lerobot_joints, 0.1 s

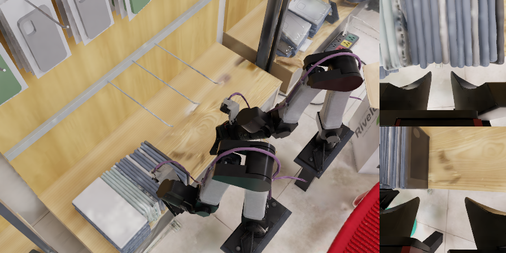R joints 44 98 21 40 15 45, 263 41 123, 73 36 -58, 7 -89 -46, 87. L joints 29 96 17 26 23 23, 260 274 78, 68 -7 -73, -5 -100 5, 37. Camera -104 596 1274, 36 -40 -84, -75 -67 0
{"right_j1.pos": 44.4, "right_j2.pos": 97.7, "right_j3.pos": 21.0, "right_j4.pos": 39.6, "right_j5.pos": 15.2, "right_j6.pos": 45.2, "right_grip.pos": 99, "left_j1.pos": 28.9, "left_j2.pos": 95.5, "left_j3.pos": 16.5, "left_j4.pos": 26.4, "left_j5.pos": 23.0, "left_j6.pos": 23.3, "left_grip.pos": 42}

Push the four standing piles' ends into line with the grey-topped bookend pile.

{"right_j1.pos": 44.4, "right_j2.pos": 97.7, "right_j3.pos": 21.0, "right_j4.pos": 39.6, "right_j5.pos": 15.2, "right_j6.pos": 45.2, "right_grip.pos": 100, "left_j1.pos": 20.0, "left_j2.pos": 92.0, "left_j3.pos": 11.4, "left_j4.pos": 29.9, "left_j5.pos": 16.2, "left_j6.pos": 14.6, "left_grip.pos": 42}
